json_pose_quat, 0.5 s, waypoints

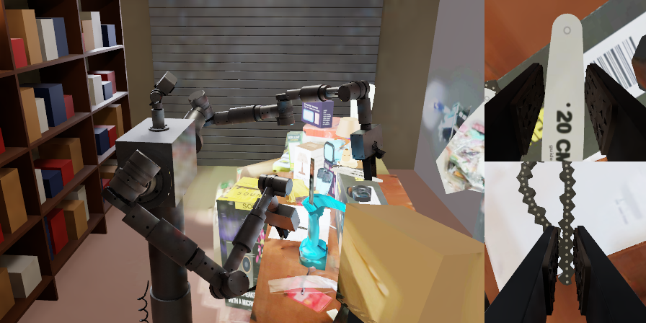R 452 44 18, 23 45 -86, 90 -44 1, 10. L 738 67 255, 18 -8 -98, -54 -84 -3, 28. Base. Head 12 42. Camera 473 -1288 781, -12 93 -34, 99 13 0
{"right": {"position": [0.452, 0.044, 0.018], "rotation": [0.135, -0.820, -0.510, -0.223], "gripper": 0.010}, "left": {"position": [0.738, 0.067, 0.255], "rotation": [0.012, 0.955, -0.280, 0.096], "gripper": 0.028}, "base": [0.000, 0.000, 0.000], "head": [0.210, 0.734]}

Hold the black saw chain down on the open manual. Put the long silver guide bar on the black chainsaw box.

{"right": {"position": [0.452, 0.044, 0.019], "gripper": 0.000}, "left": {"position": [0.742, 0.068, 0.250], "rotation": [0.013, 0.952, -0.291, 0.088], "gripper": 0.000}, "head": [0.209, 0.733]}
